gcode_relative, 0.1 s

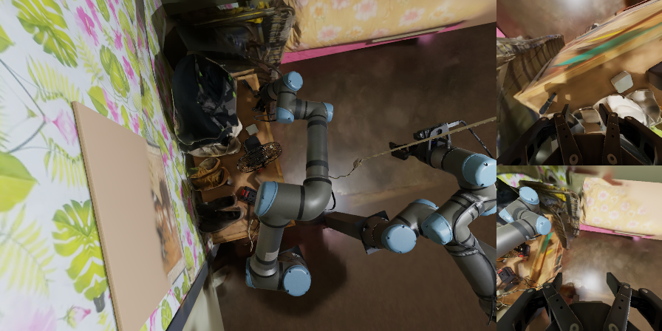R 372 -288 430, 48 -1 -88, -2 -100 0, 88. L 788 92 75, 15 43 -89, -84 53 11, 64. Camera 390 283 1419, 10 -4 -99, -36 -93 0

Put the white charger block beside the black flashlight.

T2 G91 G1 X-20.8 Y4.4 Z4.0 A-0.9 B-0.3 C7.3 S63.0
